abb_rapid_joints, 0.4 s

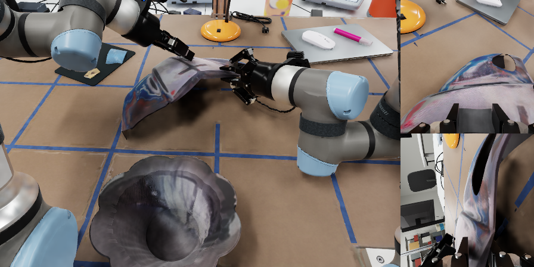R joints 99 -45 134 -245 -57 84, 507 -15 87, 67 65 -34, -33 -15 -93, 22. L joints -87 -112 -125 -9 48 37, 562 90 104, 35 -65 -68, -73 -64 23, 39. Camera -68 11 481, 68 5 -73, 6 -100 -1
T_ROB_R: MoveAbsJ [98.7,-45.4,133.9,-245.5,-56.8,84.0], vmax, fine, tool0;
T_ROB_R: g_MoveTo 22.0;
T_ROB_L: MoveAbsJ [-87.4,-111.8,-125.4,-8.9,48.3,36.6], vmax, fine, tool0;
T_ROB_L: g_MoveTo 38.9;

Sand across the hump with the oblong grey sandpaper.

T_ROB_R: g_MoveTo 0.3;
T_ROB_L: MoveAbsJ [-92.7,-112.7,-118.3,-18.1,56.6,32.3], vmax, fine, tool0;
T_ROB_L: g_MoveTo 0.0;
